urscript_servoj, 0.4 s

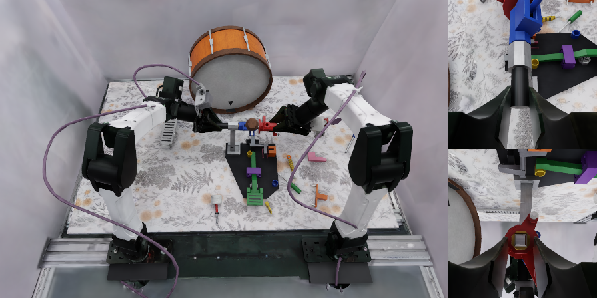R joints 8 110 91 -64 -30 103, 375 -135 154, 4 51 -86, -100 5 -2, 28. L joints -15 111 81 -24 70 54, 384 53 155, -4 -96 -28, -100 5 -3, 20. Camera -126 23 853, 51 2 -86, 0 -100 -2
servoj([0.1419, 1.9169, 1.5956, -1.1211, -0.5317, 1.7960]) # right
rq_move(174) # right
servoj([-0.2571, 1.9437, 1.4090, -0.4185, 1.2181, 0.9339]) # left
rq_move(196) # left

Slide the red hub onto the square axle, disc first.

servoj([0.1658, 1.9326, 1.6219, -1.1330, -0.5311, 1.8202]) # right
rq_move(255) # right
rq_move(255) # left
